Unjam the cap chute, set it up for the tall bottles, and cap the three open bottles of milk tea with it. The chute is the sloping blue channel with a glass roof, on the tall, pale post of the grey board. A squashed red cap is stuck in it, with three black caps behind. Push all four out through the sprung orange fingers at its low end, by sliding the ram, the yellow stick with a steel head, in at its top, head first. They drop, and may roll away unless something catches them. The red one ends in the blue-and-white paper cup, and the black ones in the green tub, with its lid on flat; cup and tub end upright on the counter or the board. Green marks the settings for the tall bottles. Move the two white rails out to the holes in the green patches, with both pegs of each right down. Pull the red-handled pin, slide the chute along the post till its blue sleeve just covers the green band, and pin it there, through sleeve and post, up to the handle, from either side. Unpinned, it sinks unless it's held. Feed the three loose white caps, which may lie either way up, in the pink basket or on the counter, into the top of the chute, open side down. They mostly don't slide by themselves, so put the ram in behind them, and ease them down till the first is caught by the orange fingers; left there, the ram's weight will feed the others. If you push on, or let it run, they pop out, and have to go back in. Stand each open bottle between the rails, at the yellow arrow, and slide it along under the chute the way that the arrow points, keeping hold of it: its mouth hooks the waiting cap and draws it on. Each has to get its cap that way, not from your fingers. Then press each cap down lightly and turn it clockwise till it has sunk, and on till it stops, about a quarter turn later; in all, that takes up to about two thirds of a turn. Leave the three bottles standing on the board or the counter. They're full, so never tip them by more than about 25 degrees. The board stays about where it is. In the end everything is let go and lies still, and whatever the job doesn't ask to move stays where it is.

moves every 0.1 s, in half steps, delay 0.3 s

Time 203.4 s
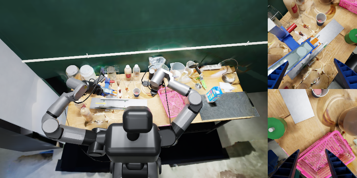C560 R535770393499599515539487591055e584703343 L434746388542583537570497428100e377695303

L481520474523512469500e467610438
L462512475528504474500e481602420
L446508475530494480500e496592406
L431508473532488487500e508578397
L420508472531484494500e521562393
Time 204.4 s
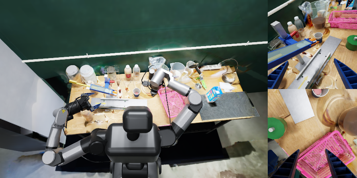C560 R535770393499599515539487591055e584703343 L417755374568542561561515422100e370740269

L473502482503492505500e517502471
L488502493e507500488
L496502499
hold
hold
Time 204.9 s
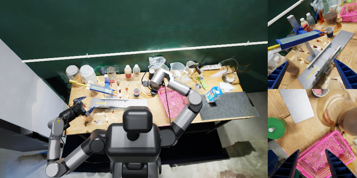C560 R535770393499599515539487591055e584703343 L405755368557539572568527432100e377743255

hold
L491506498501496498500e506504492
L472520497504488493500e518520481
L447542493507478486500e534538466
L425564489509468479500e552552455
L416586479508458475500e570564451
L421608467507454473500e586568448
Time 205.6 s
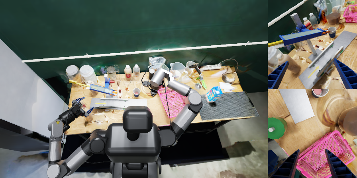C560 R535770393499599515539487591055e584703343 L401758367554535576572527436100e381746251

L435624457505454474500e596566456
L452634453503454472500e602560463
L475630453500458477500e599552474
L496616460499464480500e589542483
L506590469498474484500e570530492
